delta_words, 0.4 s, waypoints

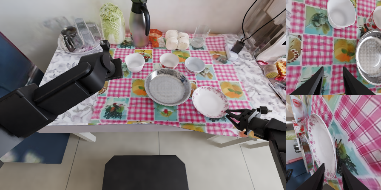R 401 551 216, -49 58 65, 36 82 -45, 29. L -103 428 351, 23 85 47, 97 -26 1, 34. Base. Camera 591, 1 87 50, 100 -1 0

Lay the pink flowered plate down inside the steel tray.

R left 7 down 10 away 8 tipaway 0 open 1 L right 0 open 1 B500500500
